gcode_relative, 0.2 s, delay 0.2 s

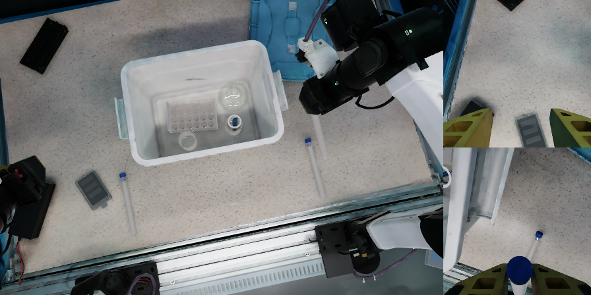R 313 -209 201, 2 17 -99, 30 -94 -15, 14. L 290 373 231, 66 9 -75, 14 -99 1, 42. Camera 172 13 761, 15 -3 -99, -20 -98 0

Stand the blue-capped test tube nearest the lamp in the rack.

T1 G91 G1 X15.0 Y25.2 Z31.0 A3.2 B-6.9 C1.9 S7.4
T2 G91 G1 X0.0 Y0.0 Z0.0 A0.0 B0.0 C0.0 S42.1
